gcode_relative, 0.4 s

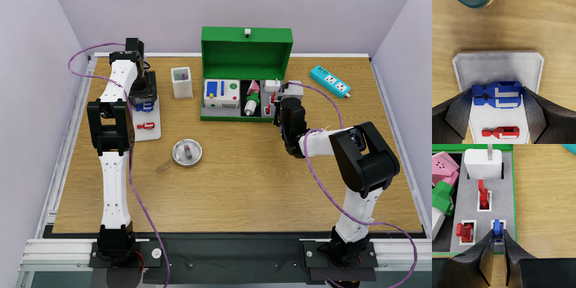R 472 -177 61, 94 -3 -35, -3 -100 1, 10. L 529 312 22, 30 5 -95, 14 -99 -1, 61. Camera -172 50 947, 49 0 -87, 0 -100 0

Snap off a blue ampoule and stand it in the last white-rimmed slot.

T1 G91 G1 X0.2 Y0.9 Z-3.6 A0.5 B-0.7 C0.4 S0.0
T2 G91 G1 X-0.5 Y0.5 Z0.2 A0.0 B0.0 C0.0 S20.2
